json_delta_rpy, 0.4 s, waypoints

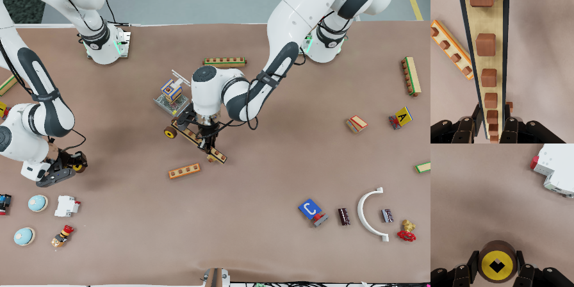R 593 -533 52, -4 9 -99, 38 -92 -10, 52. L 528 -3 92, 30 2 -95, -87 42 -26, 31. Camera 861 37 1038, -35 -2 -94, -1 100 -2

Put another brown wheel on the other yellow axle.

{"right": {"position": {"x": -22.5, "y": 64.0, "z": 21.1}, "rotation": {"roll": 8.2, "pitch": 0.8, "yaw": 9.7}, "grip": 0.13}, "left": {"position": {"x": -4.9, "y": -8.3, "z": 15.3}, "rotation": {"roll": -12.9, "pitch": 6.7, "yaw": 17.5}, "grip": 0.00}}
